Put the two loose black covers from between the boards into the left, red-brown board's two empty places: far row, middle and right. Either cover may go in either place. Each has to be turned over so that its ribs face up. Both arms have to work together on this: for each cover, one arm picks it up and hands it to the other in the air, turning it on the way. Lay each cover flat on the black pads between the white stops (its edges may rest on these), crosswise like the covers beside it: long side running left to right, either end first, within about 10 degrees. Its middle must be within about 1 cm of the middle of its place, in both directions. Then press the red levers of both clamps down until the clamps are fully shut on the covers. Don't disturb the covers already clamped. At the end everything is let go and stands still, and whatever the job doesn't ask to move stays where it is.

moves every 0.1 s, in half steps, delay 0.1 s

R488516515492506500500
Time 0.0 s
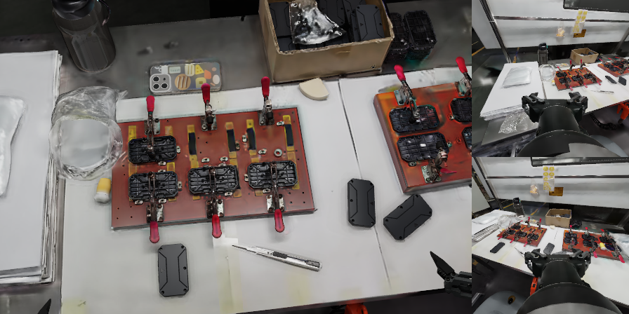C565 R584710315471558576593497537102e594672169 L416712294513559580599498485102e432663146

R476534529484512498500
R449550553476518498490e717418611
R434572564466522497489
R426606564450526493485e745432785
R425634568439532489491e672488837
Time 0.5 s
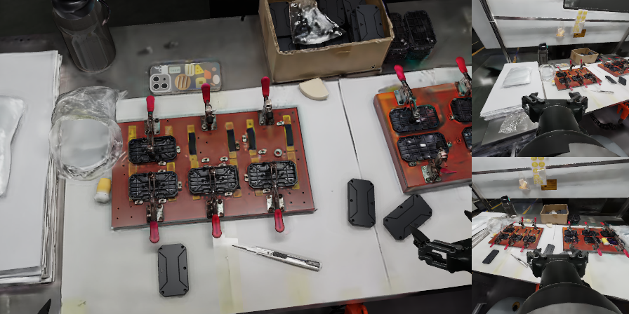C565 R577715327479565573597504525092e617669186 L416712294513559580599498485102e432663146

R438654567430536482489e596526853
R454664567426538475493e521554838
R477664564431534472493e470562789
R487652569440528474500e434560735
R493610560461520482500e442536663
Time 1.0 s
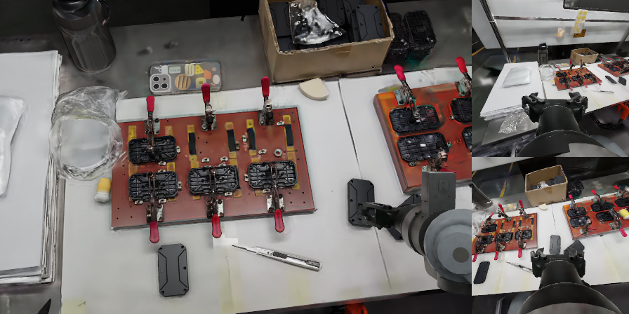C565 R563743340495589545600506498079e630677235 L416712294513559580599498485102e432663146

R497560545484510492500
R505528514495504497500
R500512502e500496508
Re505494505
hold
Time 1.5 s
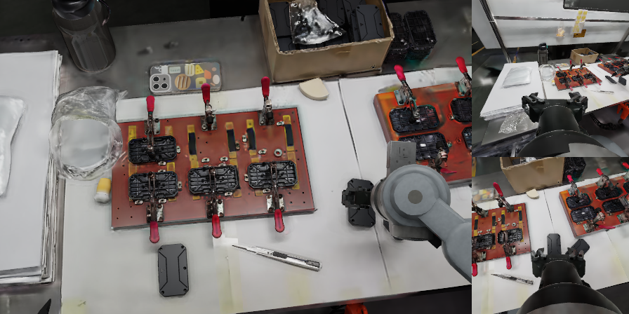C565 R562754347503594534600500491078e622682254 L416712294513559580599498485102e432663146

hold
hold
R496520507500496500500
R494540515500492500500
R496556516e500490525
R500558516e502486532
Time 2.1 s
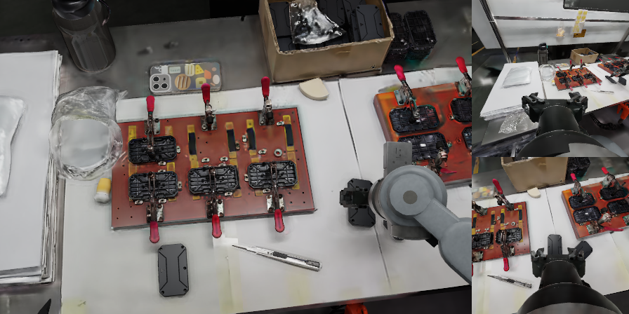C565 R562758348502594535600500494078e622682255 L416712294513559580599498485102e432663146

R509540515
R508524508
R499510504500500500462e509480521
R498504501500500500462e516470527
R505498503500500498472
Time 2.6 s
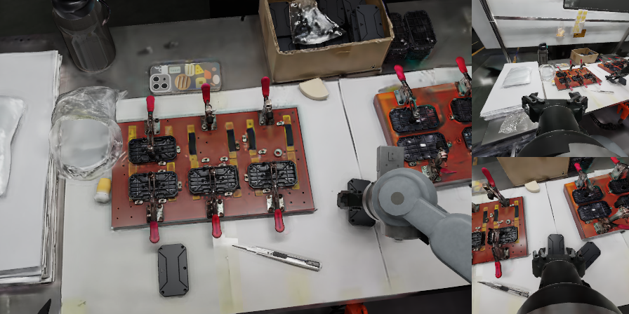C565 R561767351501594534600501494069e623679261 L416712294513559580599498485102e432663146

R503500503500500500485
R500500500500500500485
R500500500500500500485
hold
R498474491 L522498510502506492500
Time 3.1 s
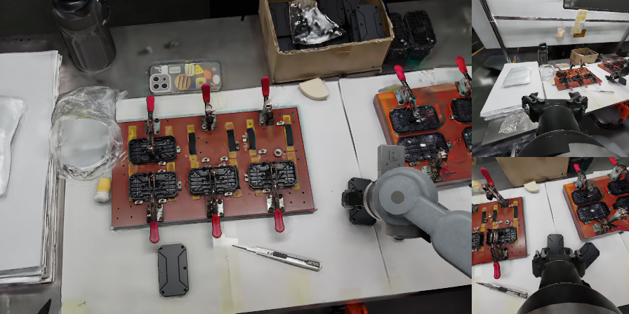C565 R562767351502594534600500494056e624677263 L416712294513559580599498485102e432663146

R499448481 L545496520502514484500
R483408477511492513490 L578496534505524472500e429504529
R466384473521486524490e573416463 L597496541505530466500e408508545
R460392477527484532490e578402454 L603498543503534464494
R450410485530480537490 L604496545506534462494
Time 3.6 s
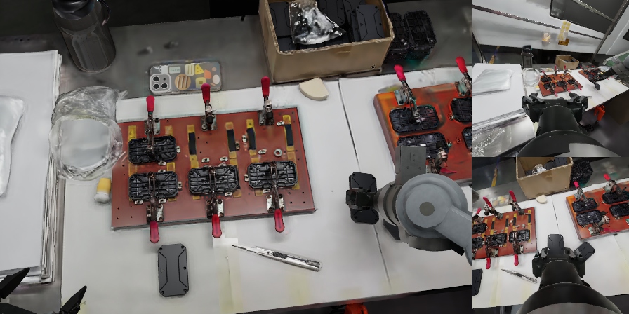C565 R557748347488590543599513500056e634665257 L435710301540550577592479466102e418665154

R456428485529478538490 L602498547506532462492
R458430487529478538490 L602498545505532464495e421528589
R462432488530480537490 L602496547505532464495e424528602
R460432488530482537490 L603502543503532464500
R460434488529482538490 L602500545504532462495
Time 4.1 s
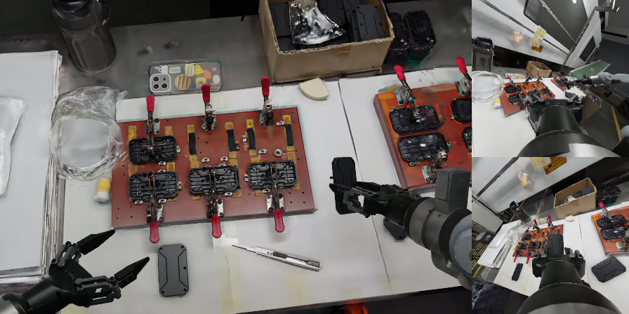C565 R544727345450563559586543527056e645647246 L462707313574526562566454440093e402676177

R459434490529480538490 L602500547503532464500
R463438491530480537490 L599500550505532464495
R463438493529482538490 L603498549506532462500e534566635
R460440494529482538490e485558488 L601502550504532462495e551562639
R458440493529482538490e476576490 L601502549503532464500
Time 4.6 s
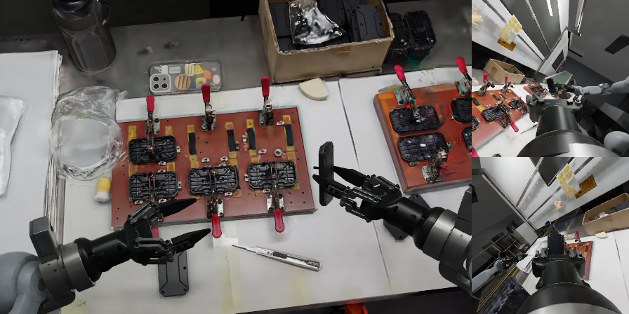C565 R532707342423522559559558556056e646647243 L490704323593494536526442423087e405692208

R461436498529484538490 L599504550503530466495
R463438499528484536490 L595504547503530466500
R475456502520488526490 L567508536500522475500
R484472506514494518490 L543512527497512487500
R494486507508498508490 L515512514499504496500e505492536
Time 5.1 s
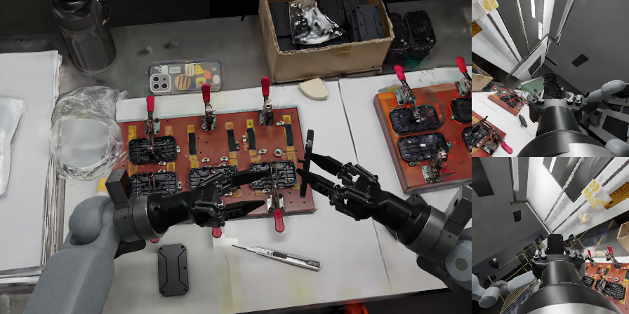C565 R523693340413486548532557575056e639663243 L512702333593467512490443419082e423701239

R497496503 L507506504e492492516
L500506500
hold
hold
hold
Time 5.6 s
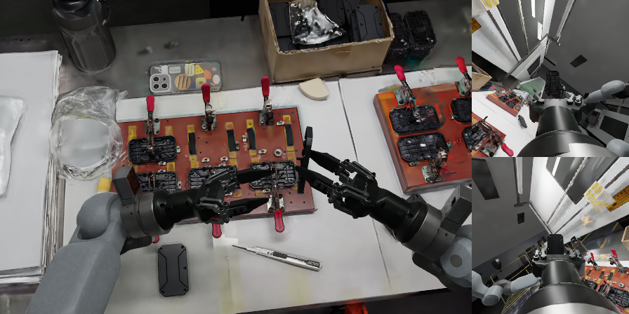C565 R522692341414483547531556577056e638665243 L514703334593465511488443419082e424700243

L518494503
L536490505
L551482503
L558480500e507498512
L541484500e495494513
L523490498
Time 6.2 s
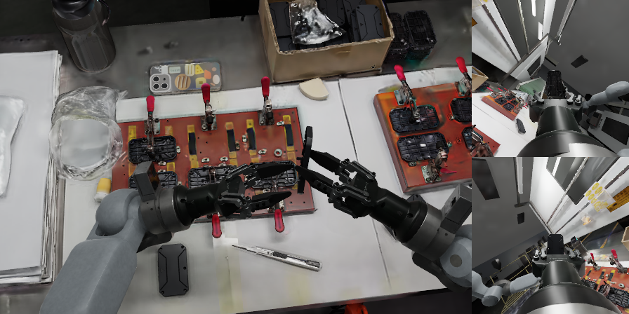C565 R522692341414483547531556577056e638665243 L523700335593465511488442419082e426701245

L506498500500500500460
L504498499500500500460
L502500499500500500469e490494506
L502502500500500500486e490494506
L502502499500502502486
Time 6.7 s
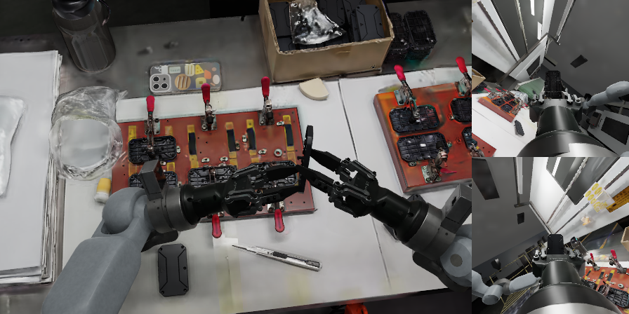C565 R522692341414483548531556577056e638665243 L525699335593465511488443419056e425700246

L502502499500500500486
hold
R499500498500498500521
R499500498500500500521
R500500500500500500518
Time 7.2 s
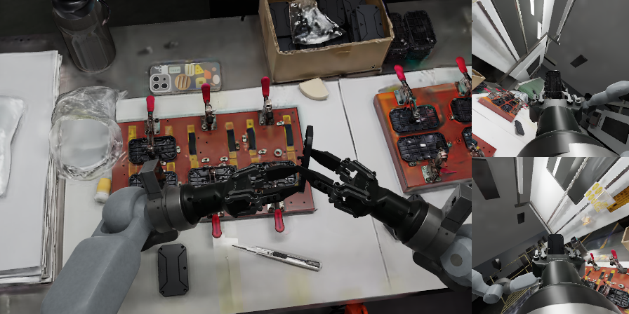C565 R522692341414482547531556577065e638665243 L525699335593465511488443419056e424699246

R504502501498500500506 Le486492507
R525508490 Le483490508
R549514477
R575534480508490484500 L495506513503502511490
R588548485514478469500 L492514523507504520490
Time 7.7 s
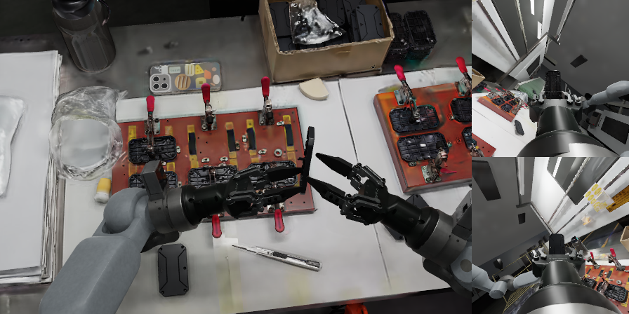C565 R527693337412483544529555578076e640662242 L525700335594466510488443419056e422698248

R589552508517474459500 L484520539512504534490
R574548519519472457500 L484532546516506543490
R566544523521472460500e495502528 L479530550519506546490
R566544523518474461500e492506531 L480530553519506548490
R564540525518474461500 L481534549517506548490
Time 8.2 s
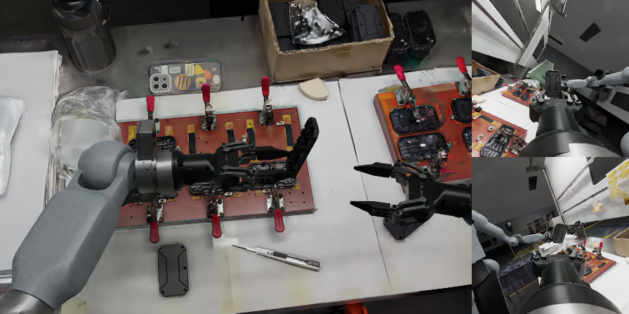C565 R545707335402511518521533592076e642655247 L522707345600499504503452412056e416689260

R562538524520472462500 L483530551519508546490
R560540524520472462500 L481534549519508548490
R561542522518472461500 L478534552517506548490
R559538521520472464500 L479532548517506548490
R557538521520472464500 L481534549517506548490
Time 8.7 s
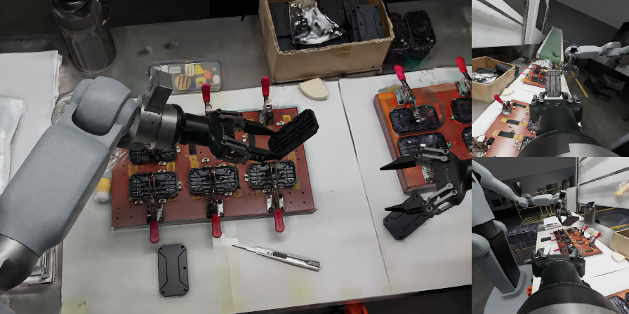C565 R559718338409541498504514599076e640656257 L518716357593538501514469406056e413677274

R557540519518472461500 L484536546519508546490
R555538518520472462500 L484540546517508546490
R556538516520470464500 L483550541517508548490
R554540514518470463500e495474536 L488556540517508548490
R548542514518470463500e498470532 L490564532517508546490
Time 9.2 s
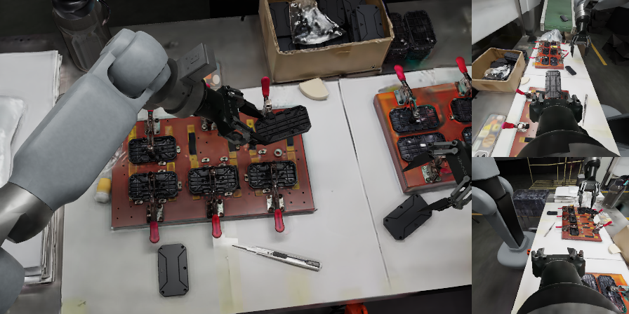C565 R575731341434573485477499597076e636654267 L513728371565576506516494402056e419664288

R547546510518468461500 L489568528516506543490
R535550507518468461500 L490556516511504532490
R522554504518468463500 L494538509507504520490
R509558498517468465500 L490520506503502511490
R501560496517470465500e494494515 L496508501
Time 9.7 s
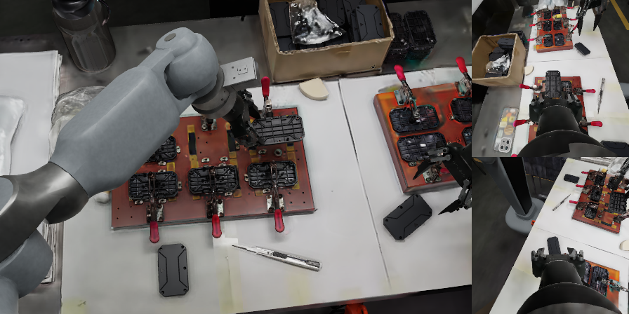C565 R587745343469594485450498587076e635651272 L511740376542590513512509401056e427660294

R491544494512478476500e496490516 L494502500
R490530491506484485500 L494504499
R499514498504494493500 L494504499e495486505
R494504499 L494504499e495486505
L491502502
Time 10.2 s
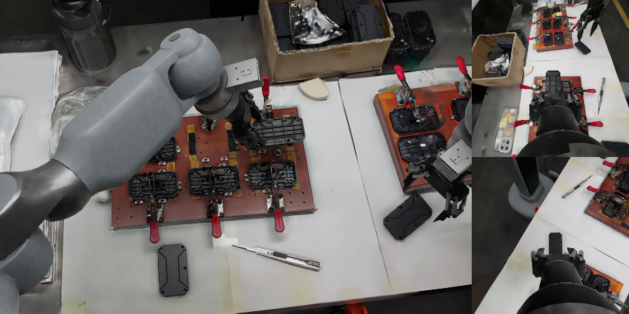C565 R586753342487598489438500578076e634651275 L512741376541590513512509401056e428659295

L496500501
hold
hold
hold
hold
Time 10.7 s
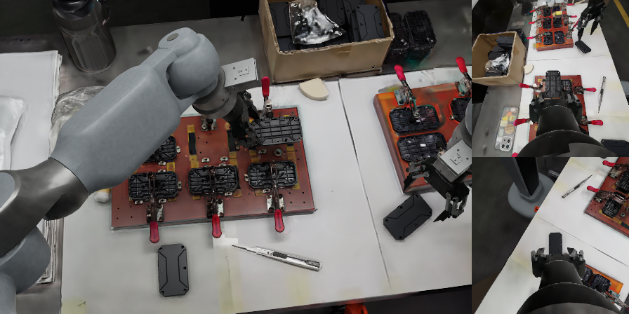C565 R586753342487599489438500578076e634651275 L511741376541590513512509401056e427658295

hold
R493520496 L500520500
R487542493 L500538500
R485560488 L500568500497500497490
R487564486 L501582502
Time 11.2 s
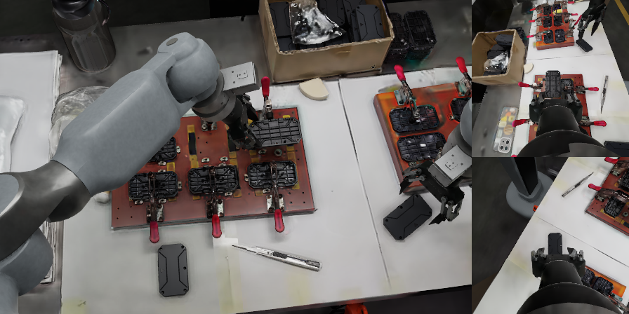C565 R585757342486599490438499579076e633652275 L510744377541590513512509401056e428659295

R492546490 L495572521
R496528493 L493552535
R498512500500502500464 L492534539
R498506500498500500464 L485532533
R500502500498500500473 L487524517
